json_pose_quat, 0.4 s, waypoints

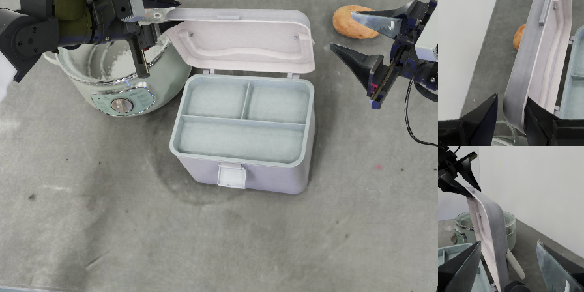R 450 -179 254, 42 91 3, 91 -42 -1, 54. L 478 66 273, 56 -59 -59, -82 -25 -52, 22. Camera 15 -194 818, 41 26 -88, 14 -96 -22
{"right": {"position": [0.450, -0.179, 0.254], "rotation": [0.391, -0.588, -0.371, -0.602], "gripper": 0.054}, "left": {"position": [0.478, 0.066, 0.273], "rotation": [0.028, 0.649, -0.610, 0.454], "gripper": 0.022}}

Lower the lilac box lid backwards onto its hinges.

{"right": {"position": [0.456, -0.179, 0.254], "rotation": [0.403, -0.589, -0.375, -0.592]}, "left": {"position": [0.490, 0.054, 0.267], "rotation": [0.103, 0.676, -0.618, 0.389], "gripper": 0.018}}
